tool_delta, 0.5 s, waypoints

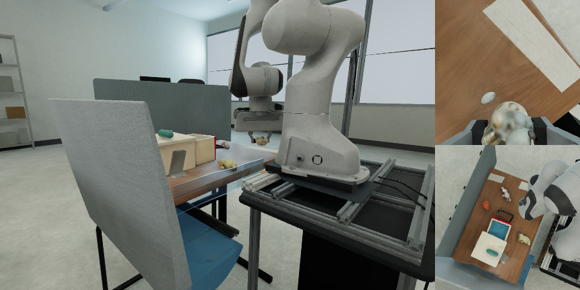R 167 170 855, 2 99 -10, 99 -1 13, 40. Camera 229, 0 22 98, 100 0 0

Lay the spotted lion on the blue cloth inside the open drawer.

R492503496500500502498
